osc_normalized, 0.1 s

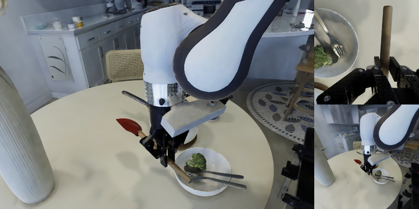R 483 193 169, -5 4 -100, 33 94 2, 15. Camera 282 495 537, 52 -69 -50, -81 -58 -4

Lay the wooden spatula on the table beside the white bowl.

[0.001, 0.007, -0.162, 0.000, 0.000, 0.000, 0.99]
